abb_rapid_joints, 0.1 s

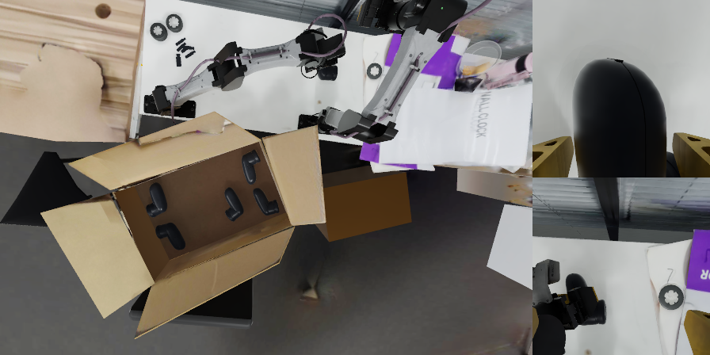R joints -13 77 96 -84 -6 -11, 274 -355 288, 45 1 -90, 0 -100 -1, 94. L joints -69 156 146 -52 -6 -87, 243 -268 21, 27 -40 -88, 27 -84 47, 64. Camera -115 -35 942, -13 -7 -99, 11 -99 6
T_ROB_R: MoveAbsJ [-13.0,77.3,96.5,-83.7,-6.0,-11.3], vmax, fine, tool0;
T_ROB_R: g_MoveTo 94.0;
T_ROB_L: MoveAbsJ [-69.2,156.2,146.3,-52.0,-6.0,-86.9], vmax, fine, tool0;
T_ROB_L: g_MoveTo 63.8;

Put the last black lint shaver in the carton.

T_ROB_L: MoveAbsJ [-69.0,156.3,145.9,-52.4,-5.7,-86.8], vmax, fine, tool0;
T_ROB_L: g_MoveTo 63.6;
